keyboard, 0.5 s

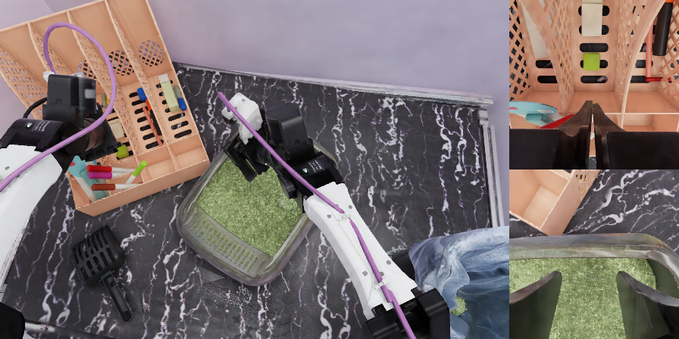R -24 666 278, -63 59 50, 62 1 78, 63. L -319 653 283, -20 85 48, 92 0 38, 0. Camera 775, 0 94 33, 100 0 0

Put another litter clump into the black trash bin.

R> f59 s3
